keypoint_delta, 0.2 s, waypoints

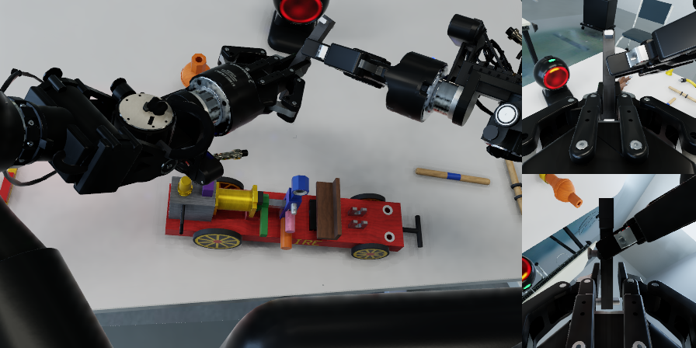R 174 618 472, -80 31 52, -54 -74 -40, 23. L 152 640 461, 71 30 64, 69 -15 -70, 15. Camera 883, 15 89 42, 99 -16 0

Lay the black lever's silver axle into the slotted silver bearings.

R502501501502505501498498498 L500500500490502510510498490
